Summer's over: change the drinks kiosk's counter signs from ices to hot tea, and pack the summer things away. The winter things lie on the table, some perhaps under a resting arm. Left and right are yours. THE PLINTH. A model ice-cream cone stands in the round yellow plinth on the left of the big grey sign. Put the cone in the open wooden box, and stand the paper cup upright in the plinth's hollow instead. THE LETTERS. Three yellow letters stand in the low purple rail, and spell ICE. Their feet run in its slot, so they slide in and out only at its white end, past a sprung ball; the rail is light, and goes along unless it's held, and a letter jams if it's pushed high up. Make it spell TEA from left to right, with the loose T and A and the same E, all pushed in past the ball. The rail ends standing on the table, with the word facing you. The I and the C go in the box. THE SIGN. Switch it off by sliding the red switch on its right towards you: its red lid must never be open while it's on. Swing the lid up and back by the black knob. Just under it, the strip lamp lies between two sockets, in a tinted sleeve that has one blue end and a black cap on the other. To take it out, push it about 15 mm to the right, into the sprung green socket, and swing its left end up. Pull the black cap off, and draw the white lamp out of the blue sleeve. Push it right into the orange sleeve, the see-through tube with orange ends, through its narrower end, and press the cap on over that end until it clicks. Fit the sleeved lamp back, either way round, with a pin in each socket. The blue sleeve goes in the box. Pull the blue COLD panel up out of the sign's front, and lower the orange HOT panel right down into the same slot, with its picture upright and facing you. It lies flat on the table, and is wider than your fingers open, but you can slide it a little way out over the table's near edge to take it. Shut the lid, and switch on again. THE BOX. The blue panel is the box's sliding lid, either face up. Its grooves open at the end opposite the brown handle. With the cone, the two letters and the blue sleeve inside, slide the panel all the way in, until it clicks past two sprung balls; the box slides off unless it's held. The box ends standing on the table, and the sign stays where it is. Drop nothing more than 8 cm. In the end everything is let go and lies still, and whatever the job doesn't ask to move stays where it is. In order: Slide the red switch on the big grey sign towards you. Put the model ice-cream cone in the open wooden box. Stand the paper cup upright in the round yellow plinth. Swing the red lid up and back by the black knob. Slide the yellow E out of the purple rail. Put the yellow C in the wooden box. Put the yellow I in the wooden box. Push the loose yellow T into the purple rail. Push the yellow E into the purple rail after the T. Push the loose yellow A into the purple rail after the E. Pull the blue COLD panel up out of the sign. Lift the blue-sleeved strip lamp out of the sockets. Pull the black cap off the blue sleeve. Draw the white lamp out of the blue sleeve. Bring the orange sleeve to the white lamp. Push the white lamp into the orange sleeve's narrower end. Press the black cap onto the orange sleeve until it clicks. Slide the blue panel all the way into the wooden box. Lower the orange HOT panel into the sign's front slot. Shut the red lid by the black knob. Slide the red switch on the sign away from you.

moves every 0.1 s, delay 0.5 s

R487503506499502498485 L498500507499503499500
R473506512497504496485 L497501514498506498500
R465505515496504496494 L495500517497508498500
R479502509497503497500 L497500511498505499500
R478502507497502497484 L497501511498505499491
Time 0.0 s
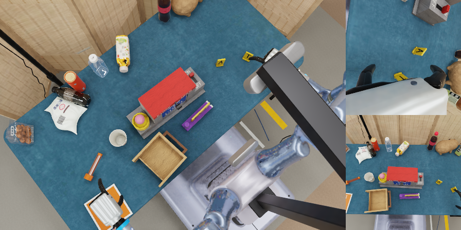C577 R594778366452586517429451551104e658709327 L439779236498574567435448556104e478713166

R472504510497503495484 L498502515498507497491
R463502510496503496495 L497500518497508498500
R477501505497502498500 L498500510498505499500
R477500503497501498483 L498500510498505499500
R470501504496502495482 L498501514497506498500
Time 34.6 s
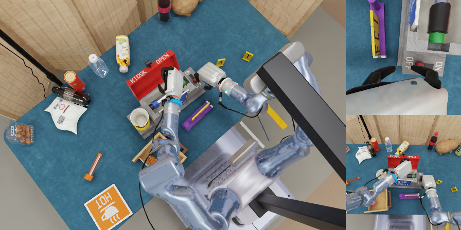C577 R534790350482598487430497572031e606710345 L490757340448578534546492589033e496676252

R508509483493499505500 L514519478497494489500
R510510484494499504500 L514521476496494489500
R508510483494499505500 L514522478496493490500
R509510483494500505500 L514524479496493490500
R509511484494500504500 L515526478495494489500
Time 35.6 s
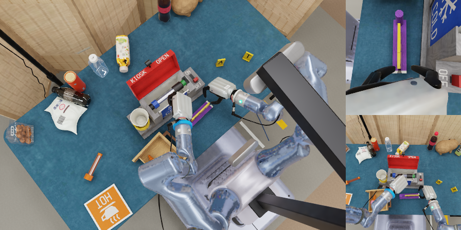C577 R542798335465588467430499572031e623722343 L504775318475596514522492597033e495682255

L505516495498497495500
L505517495497497495500
L504513496498498496500
L503511497499499496500
L503509497499499497500
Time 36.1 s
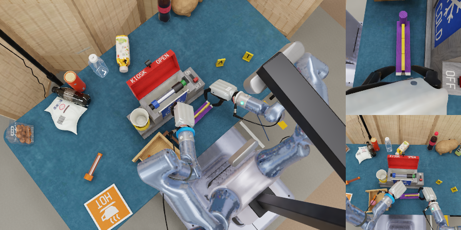C577 R543799333464587465430500572031e625723342 L509787311489599505512496599033e493691258

L502508497499498498500
L502507497499498497500
L501507499499499497500
L502507499499499498500
L502505498
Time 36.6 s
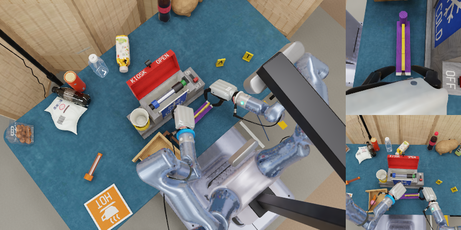C577 R543799333464587465430500572031e625723342 L511793309496600502509498600033e492696258

L501502499
hold
hold
hold
R498511498 L508509500
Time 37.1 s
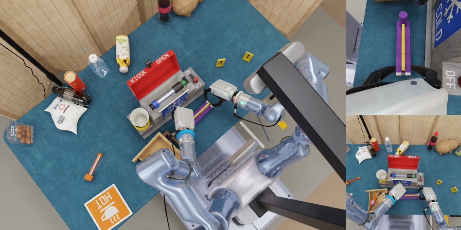C577 R543799333464587465430500572031e625724342 L512796308499600500507500600033e491699259

R497522497 L516517500
R498525494 L515520498
R497522495 L509519499
R496519495 L503519500
R497519495 L501519499
R499513496 L500512499
R500508497 L501507499
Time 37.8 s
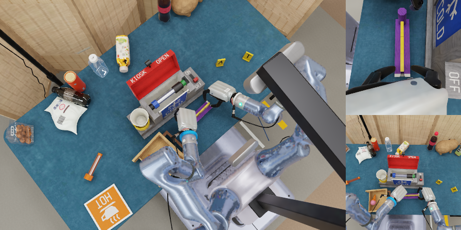C577 R542804333464587465430500572031e624728341 L516801308500600500506500600033e493704261

R500504499500499500471 L500503500500500500464
R501502499500499500471 L499501500500500500464
L500500500500500500484
L500500500500500500484
L500500500500500500484
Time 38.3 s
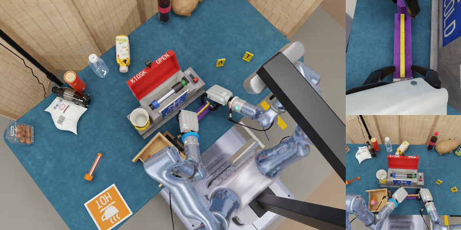C577 R541812331464586465430500572031e622734339 L518809307500600500506500600033e495712262

hold
R507501507 L500501500
R513501513 L500502500
R518501518 L500502500
R519501519 L498502499
R519501518 L498502499
R519501518 L499502499
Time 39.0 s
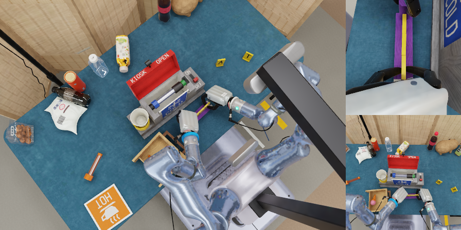C577 R541812331464586464430500571006e623734339 L518809308500600500506500600021e495713262

R518495516 L499502499
R515489515 L499502499
R508491508 L499502499
R504490503 L499502499
R501487499 L499502499
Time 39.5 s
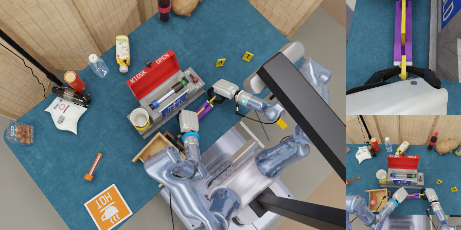C577 R549812339463586465430500571006e629727340 L518809308500600501506499600021e495713262

R501486502 L499502499
R499488502 L499502499
R499490502 L499502499
R499491501 L499502499
R499492501 L499502499
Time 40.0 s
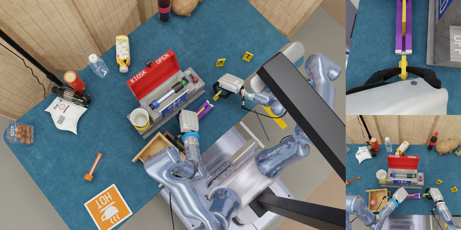C577 R554808343464586465430500571006e633720341 L518809308500600501506499600021e495713262

R499492501 L499502499
R499492502 L499502499
R499494502 L499502499
R499497501 L499502499
L499502499
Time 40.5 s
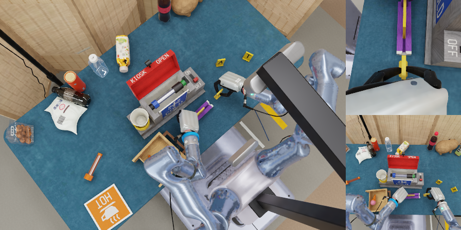C577 R555803344464586465430500571006e634715342 L518809308500600501506499600021e495713262

L499502499
L499502499
L499502499
L499502498
L499502498
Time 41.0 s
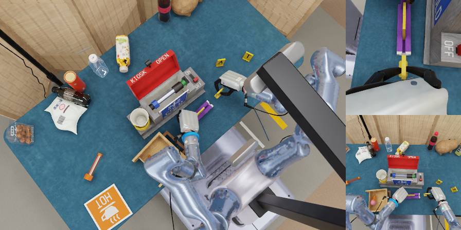C577 R555800344464586465430500571006e635713342 L518809308500600501506499600021e495713262

L499502499
R511502491 L499502499
R523505481 L499502498
R530508475 L499502498
R528510475 L499502499
R527512476499501500499 L499502499
R524512479 L499502498
R513519489 L499502498
R503526496 L499502498
R500524497 L499502498
R500517496 L499502498
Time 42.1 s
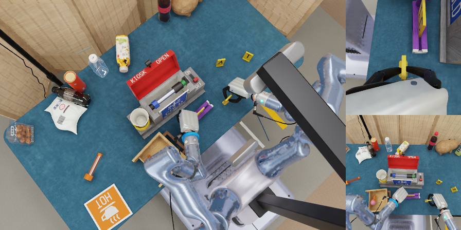C577 R566803335464587465430499571006e642717338 L518809308500600501506499600021e495713262

R501509497500500500527 L499501499
R501504497500500500527 L499501499
R501501498500500500516 L499502498
R501501499500500500505 L499502498
R501501498 L499501499
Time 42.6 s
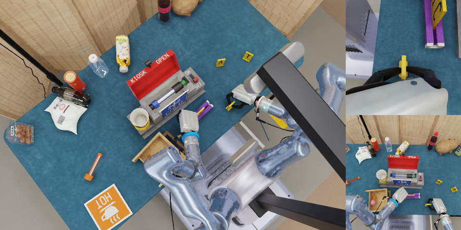C577 R570812332464587465431500572006e645725334 L518809308500600501506499600021e495713262

R501501498 L499501499
R501501498 L499502498
R503488501 L499502498
R506475503 L499501499
R507468506 L499501499
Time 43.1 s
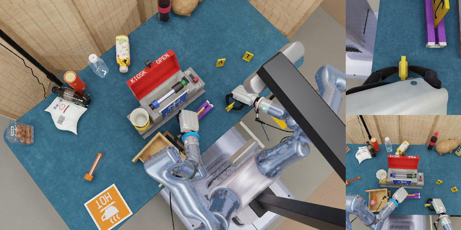C577 R570814332463587466431499572022e645726333 L518809308500600501506499600021e495713262

R507468506 L499502498
R489479503 L499502498
R472490498 L499501499
R462493494498500502500 L499501499
R477496496 L499502498
R477499495499500501505 L499502498
R470502494500500501505 L499501499
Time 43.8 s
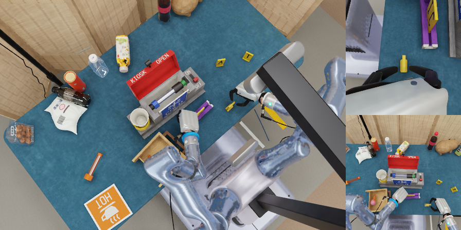C577 R572801334464587466431499572022e647716335 L518809308500600501506499600021e495713262

R461500490499499503500 L499501499
R474501493 L499502498
R474501493 L499502498
R469502492 L499501499
R462501489 L499501499
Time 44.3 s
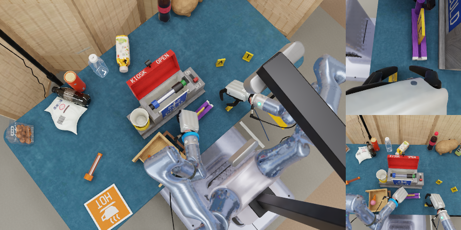C577 R558799332463586466431499572023e638720339 L518809308500600501506499600021e495713262

R474501492 L499502498
R484515494500501499500 L499502498
R488529496500501497500 L499501499
R492521495 L499501499
R494516495 L499502498
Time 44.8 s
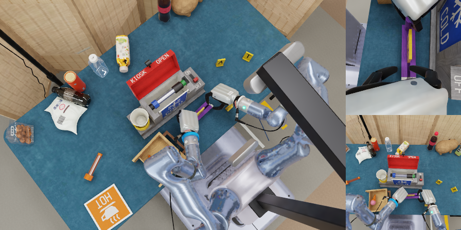C577 R543800328462586465430498571023e626729340 L518809308500600501506499600021e495713262

R495520496 L499502498
R497517494 L499501499
R499509496 L499501499
R499502498500500500473 L499502498
R500501499500500500473 L499502498
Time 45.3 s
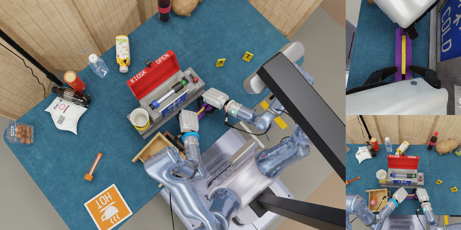C577 R535808326464587466431500572023e618737338 L518809308500600501506499600021e495713262

R500501499500500500494 L499501499
L499501499
L499502498
L499502498
R509501507 L499501499
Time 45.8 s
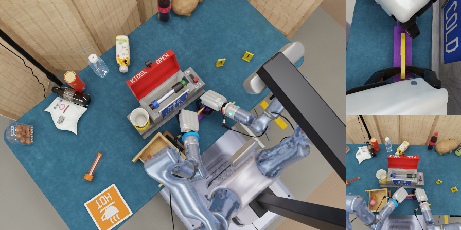C577 R534813325464587466431500572008e616740336 L518809308500600501506499600021e495713262

R517501514 L499501499
R522501520 L499502498
R521501519 L499502498
R521501520 L499501499
R521501520 L499501499
R522501520 L499502498
R522501520 L499502498
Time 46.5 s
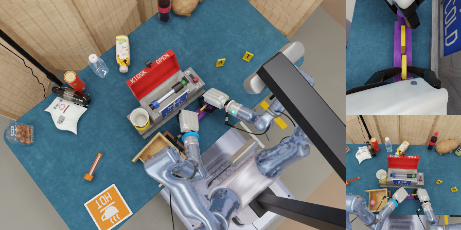C577 R538813328463586465431499572006e620737337 L518809308500600501506499600021e495713262

R523498520 L499501498
R522495520 L499501498
R513496513 L499501498
R507477506 L499502498
R504456502 L499502498
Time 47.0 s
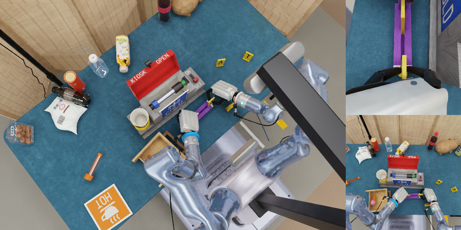C577 R548812338463586465431499572006e628729339 L518809308500600501506499600021e495713262

R501466505 L499501499
R500489504 L499501499
L499502498
L499502498
L499501499
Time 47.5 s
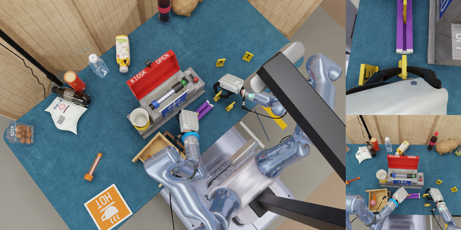C577 R555806343464587465430500572006e634720341 L518809308500600501506499600021e495713262

L499501499
L499501498
L499501498
R490499496506495499499 L499502499499500500524
R480497492512490497499 L499502499499500500524
R476494489514488498499 L499501499499500500514
R479493489514488498499 L499499501501500500505
R482492488514487498499
R482489487514487498499
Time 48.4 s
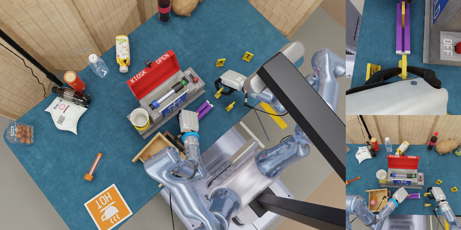C577 R555800344465588467430499571006e634714342 L518809308500600501506499600021e495713262

R485490487512488499499 L501484501
R487490486511488499499 L500469501
R492493490509492499499 L499470504
R492493490507492500499 L496471505
R493494490509491500499 L494467505500501501500
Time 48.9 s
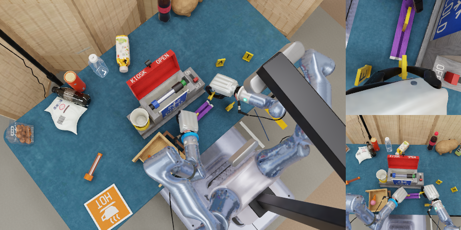C577 R545798339476596484415487552006e626717344 L517810307500600500506500600033e494712261

R493493489509491500499 L492466508
R493494488508491500499 L489469510
R493494488509490499499 L486469512
R493495488509491499499 L485470513502500501500
R493495487508491500499 L485472514
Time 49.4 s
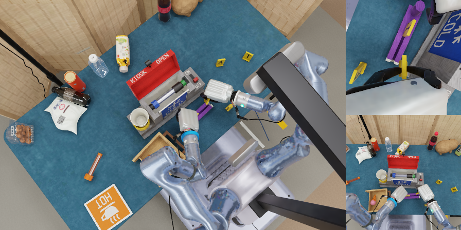C577 R540794334480598498407482533006e620718344 L517798307500600500506500600033e493701260

R494496486509490500499 L484473516
R494496487509490500499 L482472518502499500500
R493497485508490501499 L487476523501500499500
R492497485509489501499 L491479528499501498500
R493498486508490500499 L493481527
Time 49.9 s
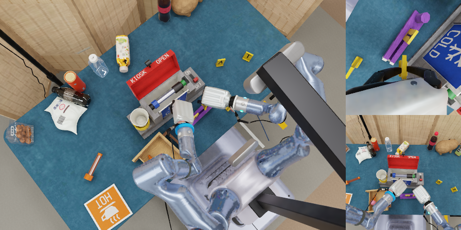C577 R537792328481598511403480514006e616718345 L510783312499600501506499600033e490684253

R491499484510489500499 L497489514
R489501480513487500499 L502496503
R487502477513486500499 L502498500
R485503476512485500499 L501498501
R482503476513485501499 L501499501
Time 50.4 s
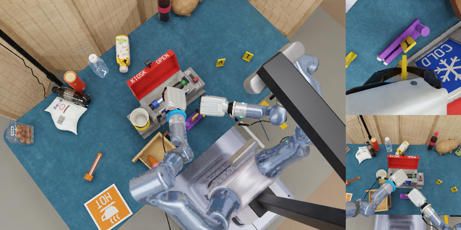C577 R534790321478595523402479493006e612719345 L502771323500600501506499600033e490674246

R481504476514486501499 L501499501
R477505475513486500499 L501498501
R474506476513486499499 L501499501
R471504477513488500499 L501499501
R470504478512489500499 L501499501
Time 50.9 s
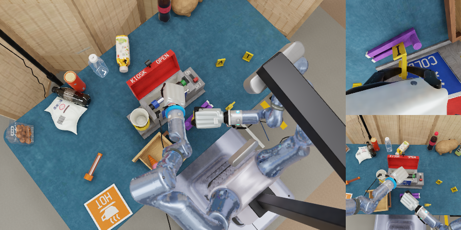C577 R528791311471588538407484466006e603721343 L502770325500600500506500600033e491673246

R477503484508492500499 L501499501
R475501486508493499499 L501499501
R470501485510492499499
R468500483510492499499
R468500485510493498499
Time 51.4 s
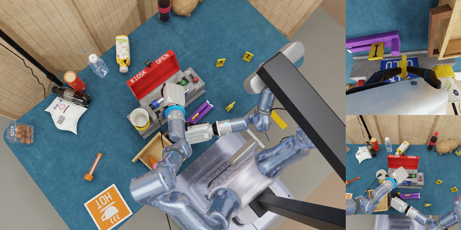C577 R515794300461576551418496442006e589722339 L502770325500600500506500600033e491673246

R466499485509494498499
R465497486509494499499
R478498490505496499499
R484508491504497499499
R483518491505497499499
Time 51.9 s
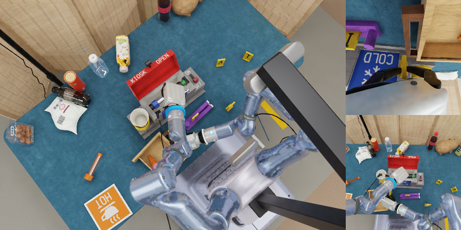C577 R502795292455568558427509432006e575719332 L502770325500600501506499600033e491673246

R490528491503498499499
R499534493
R504525496
R502509498500499500523
R499500500500500501523
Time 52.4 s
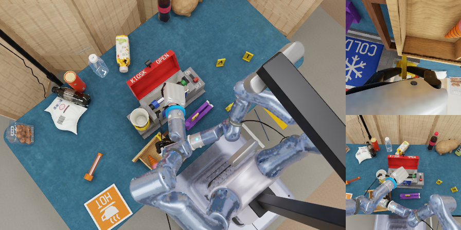C577 R489797287451561562433519428006e565716324 L502770325500600501506499600033e491673246

R500500501500500501512
hold
hold
hold
hold
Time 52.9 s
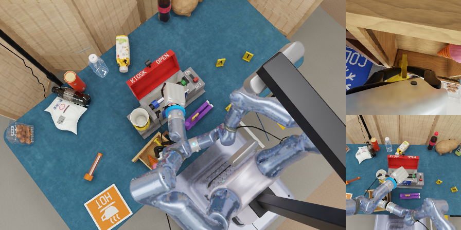C577 R488807284451561562434521427012e564724319 L502770325500600501506499600034e491673246

R498485503
R496471505
R494475505
R495476504
R497470504
R495475503
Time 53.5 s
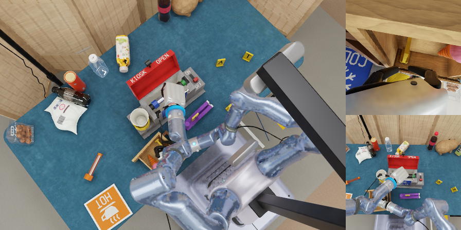C577 R488806284450561562435521427018e564723320 L502770325500600501506499600034e491673246

R511493507494504501500
R528506509487507500500
R524506509490506500500
R524504508489507501500
R531503507485509502500
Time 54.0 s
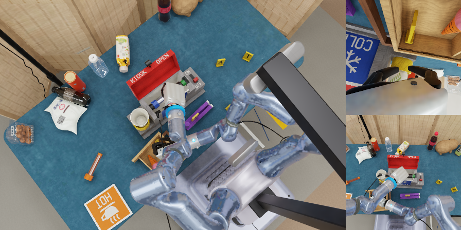C577 R486793287450561562434520427018e564713323 L502770325500600501506499600034e491673246

R523504506490506501500
R521501504490506501505
R527499504486509501505
R533501506484512500505
R530499506484512501500
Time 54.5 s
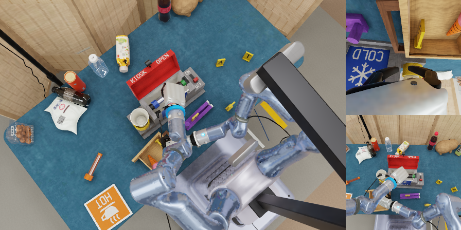C577 R497794290456571554426506433018e572717330 L502770325500600501506499600034e491673246

R528498506484512501500
R526497507484512500500
R523496509484513500505
R521495511485514500505
R519495512485514500505
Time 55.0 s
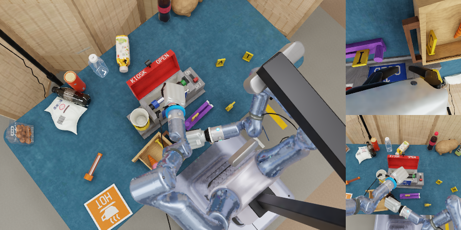C577 R511795293463583542417490446020e585725336 L502770325500600501506499600034e491673246

R518495513485513500500
R515496516486514500500
R513496518487514500500
R511496519486514499500
R510497521486515499500
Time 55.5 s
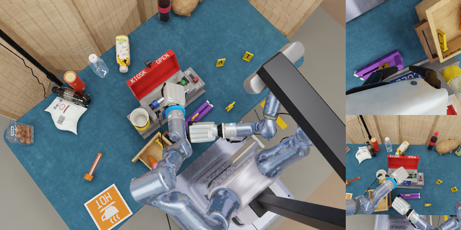C577 R523793296470592524407478471022e599731339 L502770325500600501506499600034e491673246

R508498522487515499500
R507499522487515499500
R506499522487515500500
R506500523486515500500
R505502520488513500500 L508508490
